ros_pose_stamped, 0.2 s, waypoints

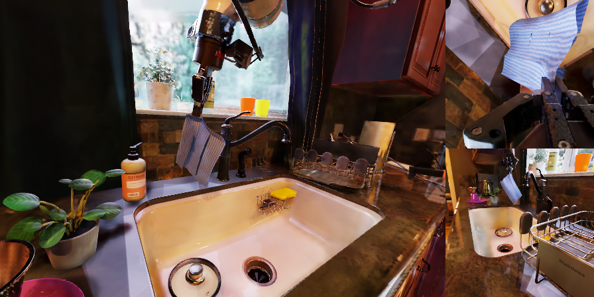R 562 404 278, 14 12 -98, -78 62 -4, 9. Camera 119 609 281, 82 -54 -20, -54 -84 7
pose: {position: {x: 0.5625, y: 0.4039, z: 0.2776}, orientation: {x: -0.435, y: 0.895, z: 0.024, w: 0.090}}
gripper: {position: 0.0086}

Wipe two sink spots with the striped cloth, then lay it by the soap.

pose: {position: {x: 0.5571, y: 0.4170, z: 0.3166}, orientation: {x: -0.537, y: 0.837, z: -0.013, w: 0.104}}
gripper: {position: 0.0006}
